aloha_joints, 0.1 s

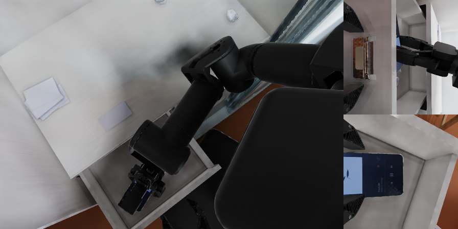R joints -44 -9 84 -105 -34 78 7, 236 146 76, -1 34 -94, 100 3 0, 78. L joints 47 31 -32 -82 -1 -46 25, 113 142 73, 89 -31 -33, -33 -94 0, 90. Camera 180 57 949, 13 -19 -97, -83 -56 0
[0.819, 0.536, -0.560, -1.439, -0.026, -0.805, 0.434, 0.83, -0.770, -0.153, 1.465, -1.831, -0.596, 1.355, 0.123, 0.73]

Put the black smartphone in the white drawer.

[0.819, 0.536, -0.560, -1.439, -0.026, -0.805, 0.434, 0.83, -0.744, -0.136, 1.530, -1.721, -0.559, 1.251, 0.125, 0.60]
